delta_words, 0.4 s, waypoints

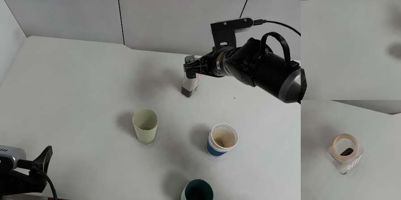R 155 500 407, -9 79 61, 99 -1 15, 100. L -249 441 149, 10 53 85, 99 3 -13, 100. Camera 717, 0 86 51, 100 0 0

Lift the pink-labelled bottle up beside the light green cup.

R left 4 down 6 away 10 tipaway 1
